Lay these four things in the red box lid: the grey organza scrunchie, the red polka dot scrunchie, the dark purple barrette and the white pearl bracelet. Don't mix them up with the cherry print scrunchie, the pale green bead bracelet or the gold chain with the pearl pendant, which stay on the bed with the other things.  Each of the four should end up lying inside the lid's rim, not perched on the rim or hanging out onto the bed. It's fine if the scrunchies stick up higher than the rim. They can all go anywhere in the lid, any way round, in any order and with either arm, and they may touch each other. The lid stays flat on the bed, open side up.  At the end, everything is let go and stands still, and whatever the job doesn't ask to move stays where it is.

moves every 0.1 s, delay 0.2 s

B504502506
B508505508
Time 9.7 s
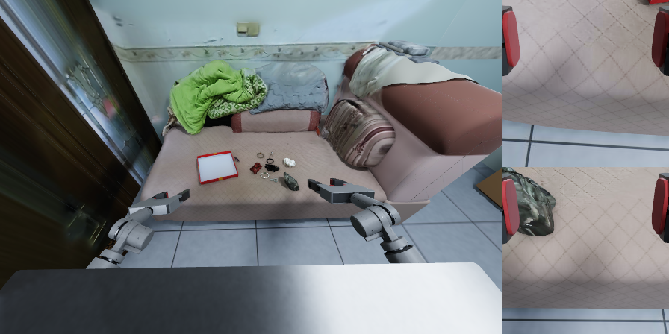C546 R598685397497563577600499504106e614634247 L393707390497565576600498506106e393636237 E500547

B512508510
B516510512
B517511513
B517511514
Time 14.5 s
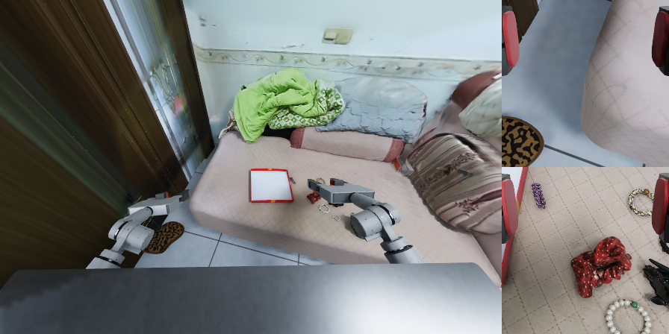C546 R597685400498563577600499503106e611634249 L392707394498565576600498505106e390636241 E500547

B518511514
B518511514
B517511514
B517511514
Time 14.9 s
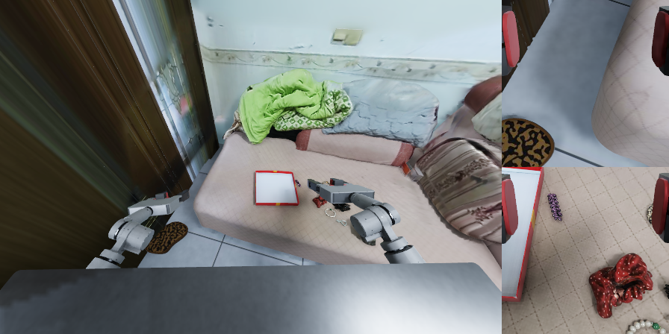C546 R595683401498563577600499503106e608632250 L389704396498565576600498504106e387633243 E500547

B517510513
B517510514
B518510514
B518511514
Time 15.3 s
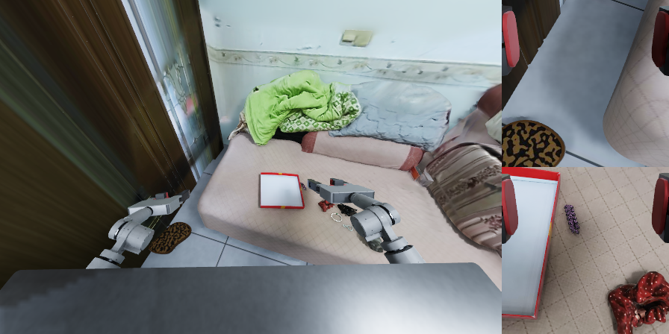C546 R597685399498563577600499504106e611635248 L392707393498565576600498505106e391636240 E500547

B518511514
B518511514
B518511514
B517511514
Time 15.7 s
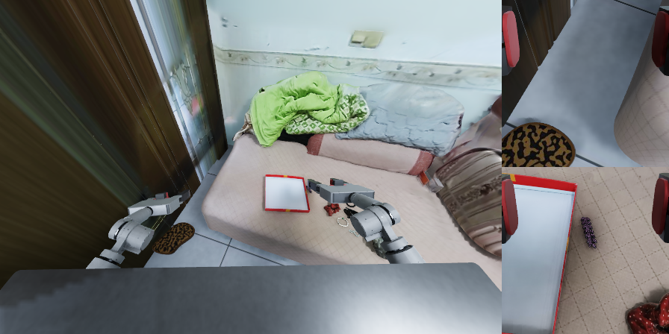C545 R595682401498563577600499503106e609631250 L390703397498565576600498504106e388632244 E500547

B517511514
B513508510
B509505507
B506502504
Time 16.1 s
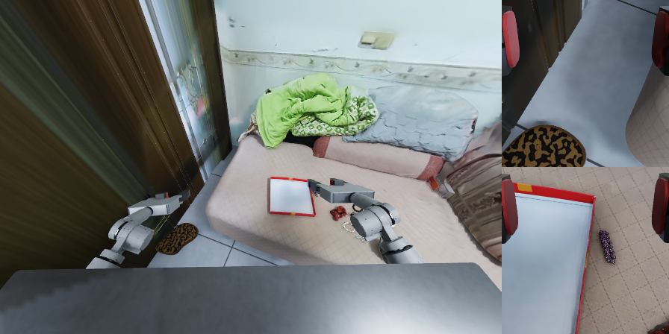C546 R597686402498563577600499503106e612635251 L392707396498565576600498505106e391637243 E500547

hold
hold
hold
hold
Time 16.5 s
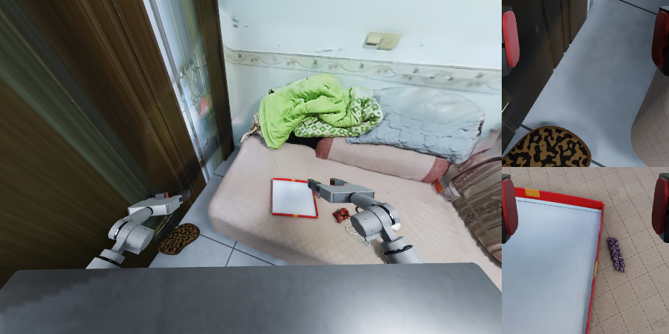C546 R599681402498563577600499503106e613630251 L394703398498565576600498504106e392632245 E500547

hold
R508498501503498501500 L500492500
R516497503506496501500 L500485500
R533495505509495501500e553488479 L500473499
R544492507510494502500e569479479 L500462500
R546493505510493501500 L500463500
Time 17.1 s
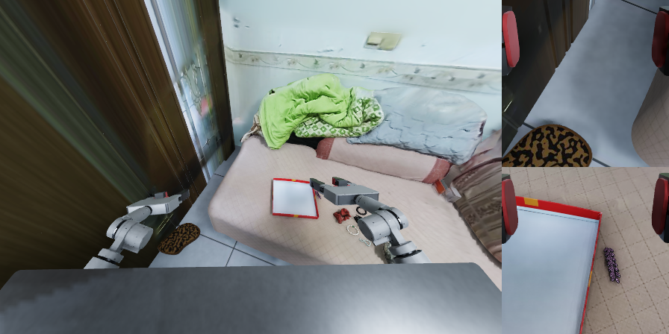C546 R603679404494558581600501507106e620629247 L394699397498566575600498505106e391632245 E500547

R539493505510493501500 L500466500
R529493505509494501500 L500477500
R519495503508495501500 L500487499
R508498501504498501500 L500493500
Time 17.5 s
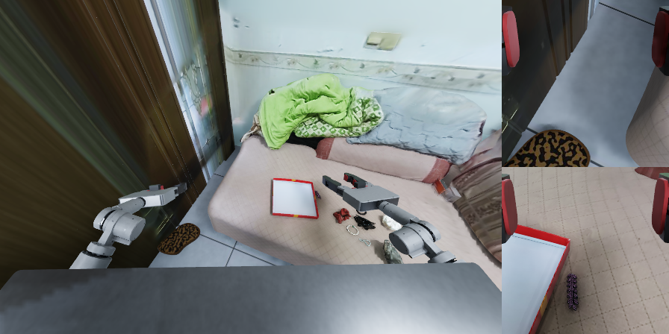C546 R621677406485545588599501517106e643620241 L394684398498566575600498505106e390631248 E500547

R503499500
Re504496501
Re505496501
hold
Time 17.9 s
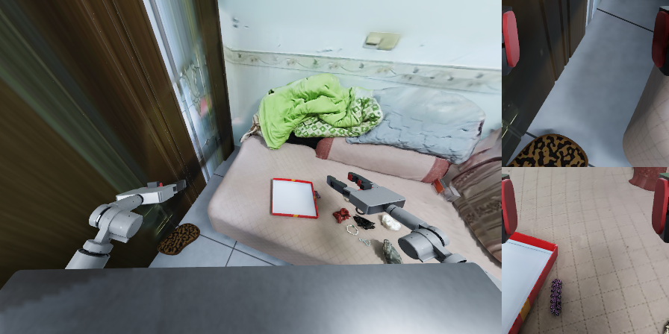C546 R625677407482541589598501519106e649616240 L394681398498565576600498505106e389631249 E500547

hold
R499507500e501506500 L500507500e500507500
R499515500e502512500 L500514500e500514500
R499518500e501517500 L500518500e500518500
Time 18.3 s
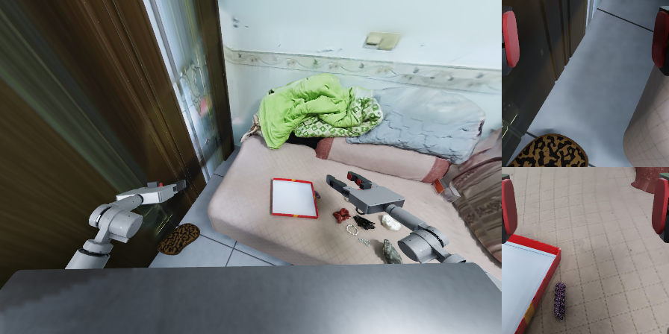C546 R624676407482541590598501519106e650616240 L394681398498565576600498505106e389632249 E500547

R499518500e501517500 L500518500e500518500
R500518500e501517500 L500518500e500518500
R500518500e501517500 L500518500e500518500
R499518500e501517500 L500518500e500518500
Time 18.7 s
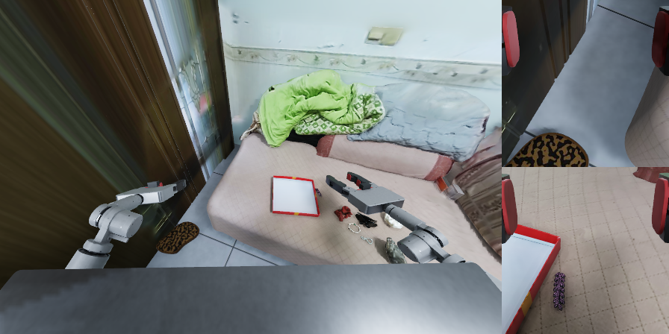C546 R623682399481541589598501520106e650621233 L393686388497565576600498505106e390637239 E500547

R499518500e501517500 L500518500e500518500
R500518500e501517500 L500518500e500518500
R499518499e501517500 L500518500e500518500
R500517500e501517500 L500518500e500518500
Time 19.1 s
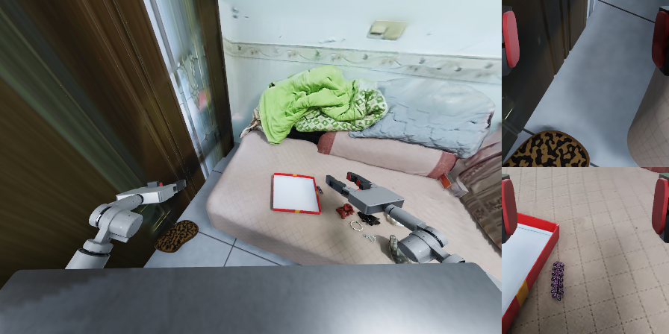C546 R623678410482541589598501519106e649616244 L393682400498565576600498505106e389632251 E500547

R500517500e501517500 L500518500e500518500
R499518500e500517500 L500517500e500518500
R499518500e500517500 L500517500e500517500
R500518500e501517500 L501518500e500518500
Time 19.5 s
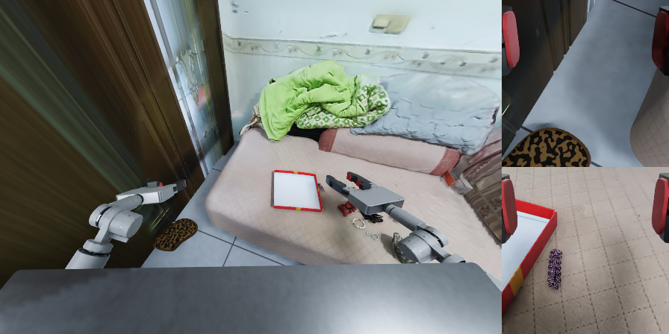C546 R627680405483541590598501518106e652619238 L397684398499565576600498504106e391635250 E500547

R499517500e501517500 L500518500e500518500
R499518500e501517500 L500518500e500518500
R500512500e501511500 L500512500e500512500
R500506500e501505500 L500506500e500506500
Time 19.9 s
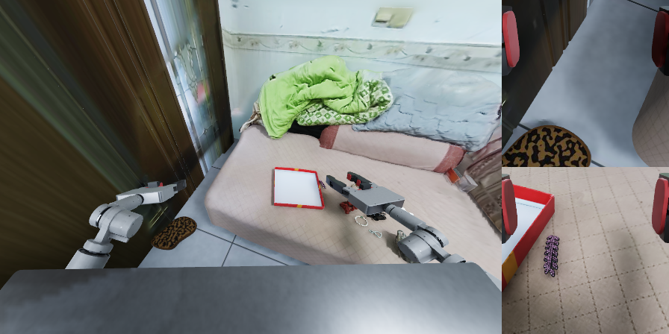C547 R628681405482541589598501520106e654619239 L398685395498565576600498505106e393635246 E500547

R499503500e501503500 L500502500e500503500
R499502500e502503500 L500502500e500504501
R499502500e502504500 L500503500e500505501
R500503500e502504500 L500503500e500506501
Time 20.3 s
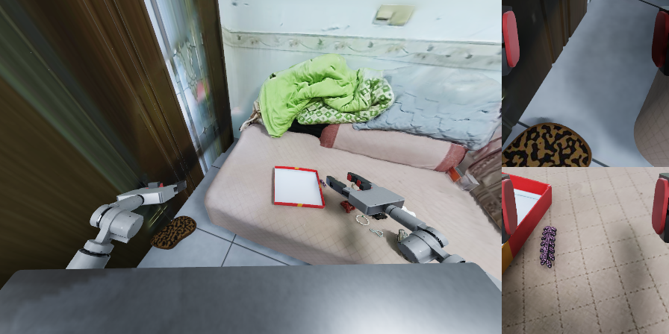C546 R624682398482541589598501519106e649620232 L394686390498565576600498504106e388636241 E500547

R500504500e502504500 L500504500e500505500
R499503500e501503500 L500503500e500503500
R500503500e502503500 L500503500e500504501
R500503500e502504500 L500502500e500505501
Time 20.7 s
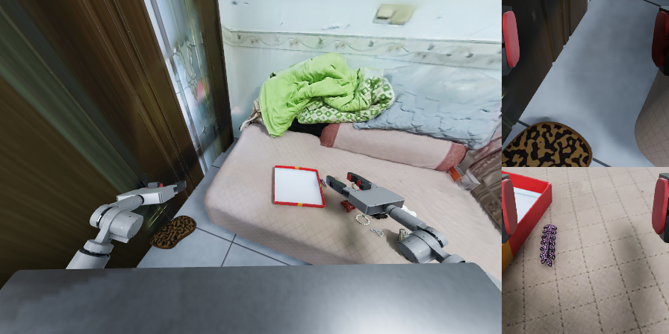C546 R621682402482541589598501519106e646620236 L391686394498566576600498504106e385636245 E500547

R499502500e502505499 L500502500e500506502
R500503500e502504500 L500504500e500505501
R499503500e502502500 L500503500e500504500
R499503500e502503500 L500503500e500505501
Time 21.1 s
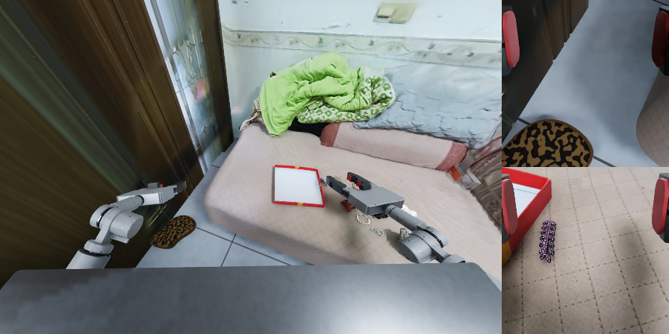C546 R621682402482541589598501519106e646620236 L390687393498566575600498504106e386636245 E500547

R499503500e502504499 L500503500e499505501
R499504499e501504499 L500504500e500504501
Re501501500 Le500502501
Re501501500 Le500502501
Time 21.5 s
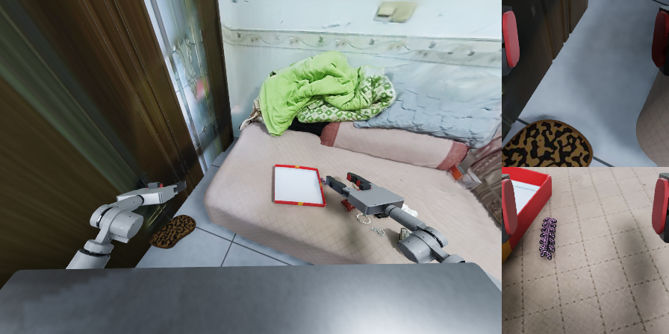C547 R619679405482541589598501519106e645617239 L389684395498566575600498505106e384633247 E500547

Re501501500 Le500502501
Re502501500 Le500502501
Re502501500 Le500502501
hold
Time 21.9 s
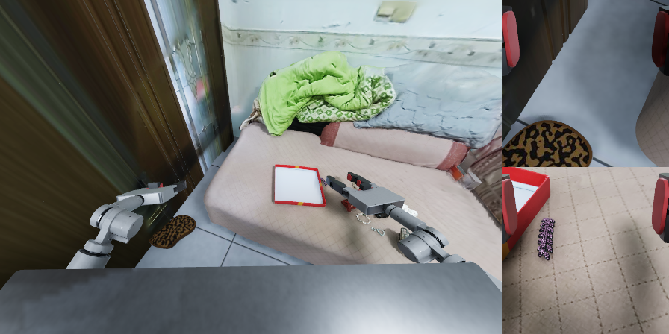C547 R619679405482541589598501519106e645617239 L389684395498566575600498504106e384633247 E500547

hold
hold
hold
hold
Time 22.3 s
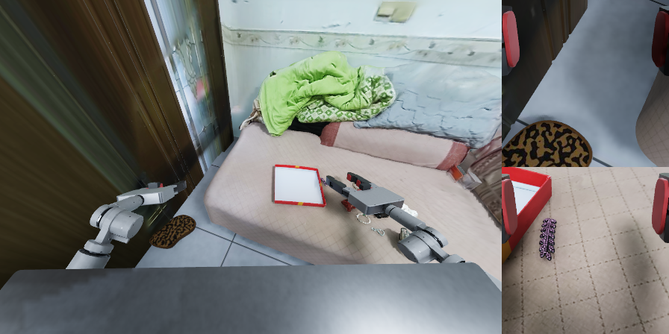C547 R619679405482541589598501519106e645617239 L389684395498566575600498504106e384633247 E500547

hold
R499508502
R498515504
R498524505501499500500
R496528507
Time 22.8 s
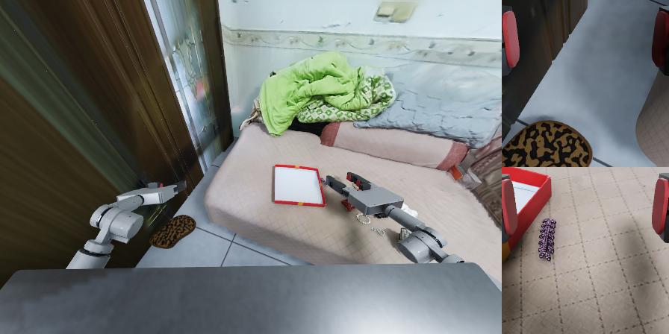C547 R619681405482541589598501519106e644617240 L389684395498566575600498504106e384633247 E500547

R497525506
R499520504
R499514503
R499508502
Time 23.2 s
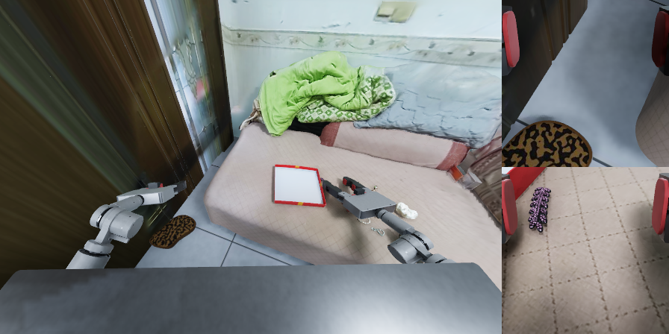C546 R618691407481541589598500520106e640620244 L389684395498566575600498504106e384633247 E500547

R499504501
Re495504499
Re496503499
hold
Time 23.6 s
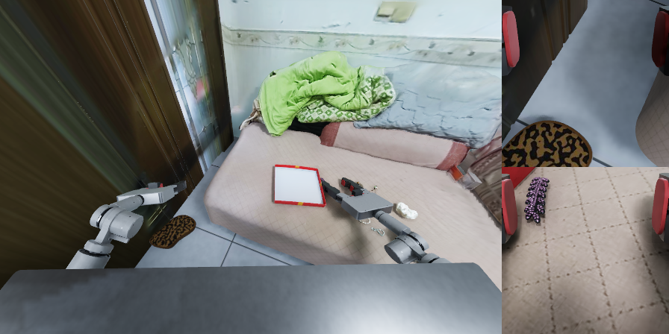C546 R618694408481540590598501520106e638621246 L389684395498566575600498504106e384633247 E500547

hold
hold
hold
hold
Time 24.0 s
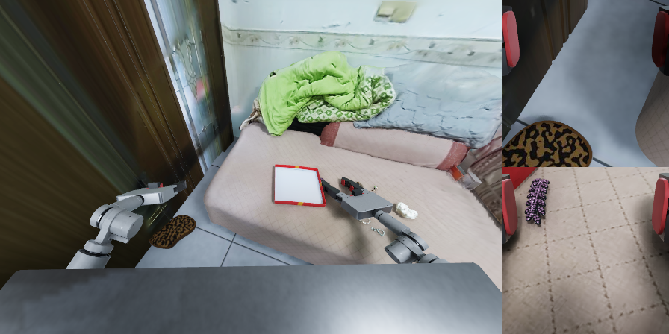C546 R618694408481540590598501520106e637622245 L389684395498566575600498504106e384633247 E500547

R500501500
R500502500
R500503500
R500500500
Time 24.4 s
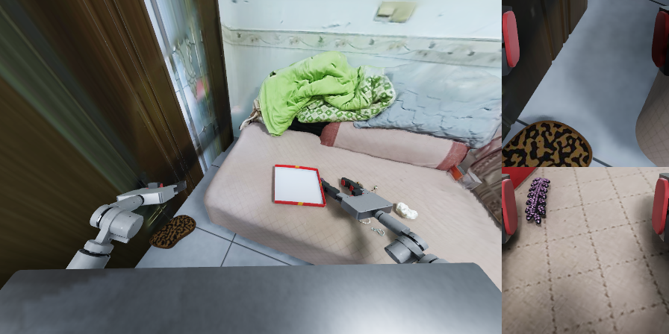C546 R618694408481540590598501520106e637622245 L389684395498566575600498504106e384633247 E500547

R500500500
hold
hold
R500500504
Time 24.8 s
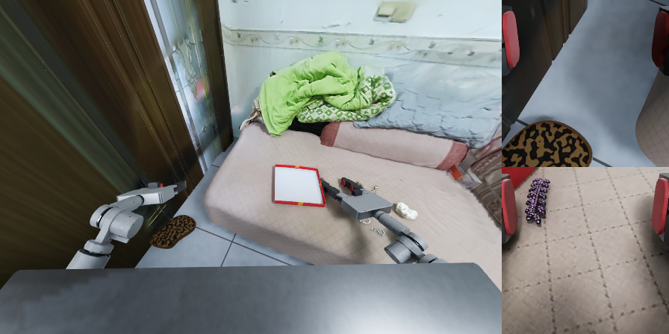C546 R618694408481540590598501520106e637622246 L389684395498566575600498504106e384633247 E500547

R500500508
R500500506
R501500506
R501500507
R500500507
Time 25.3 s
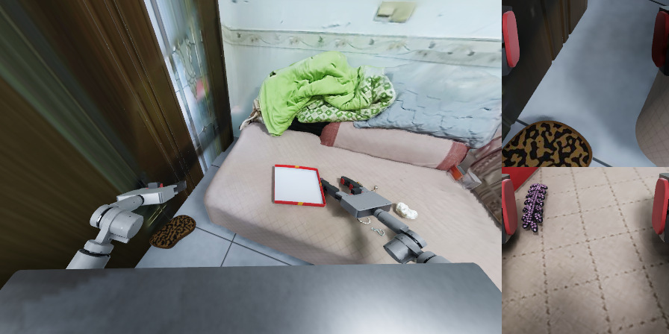C546 R618694411481540590598500521106e637622248 L389684396498566575600498504106e384633247 E500547

R500500506
R500500506
R501500505
R500500505
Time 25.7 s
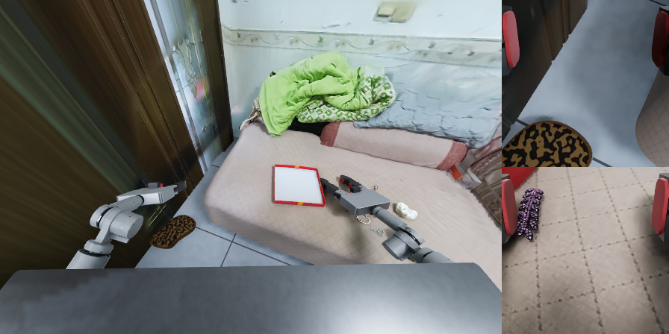C546 R618694413481540590598500521106e636621251 L389684395498566575600498504106e384633247 E500547

R500500505
R500500504
R501501503
R501501504
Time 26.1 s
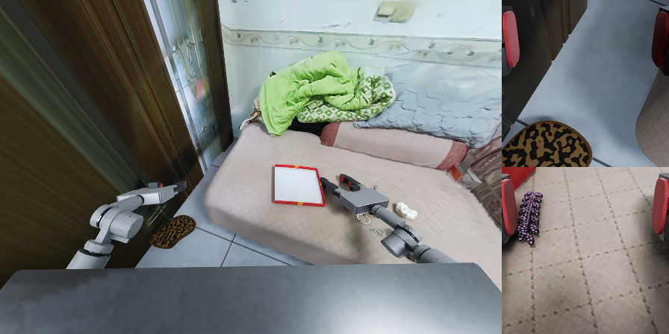C546 R618694415481540590598500520106e636621253 L389684395498566575600498504106e384633247 E500547

R500500504
R500500503
R500500503
R501501503
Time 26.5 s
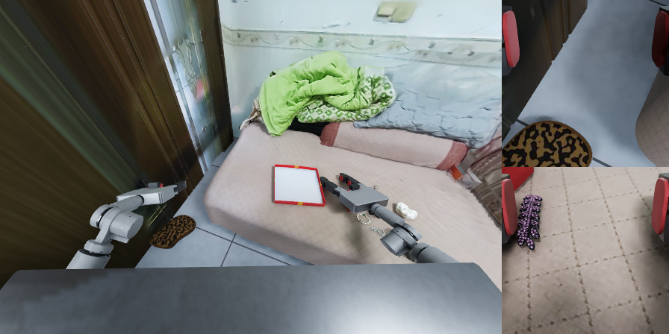C546 R618694417481540590598500521106e636621254 L389684395498566575600498504106e384633247 E500547

R500501504
R500500504
R500500503
R501501502
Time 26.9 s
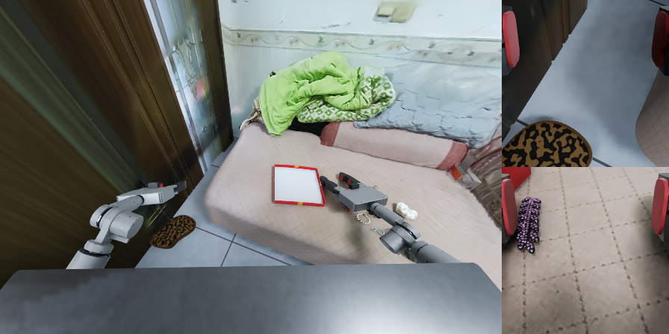C546 R618694418481540590598500521106e636620256 L389684395498566575600498504106e384633247 E500547

hold
hold
hold
hold
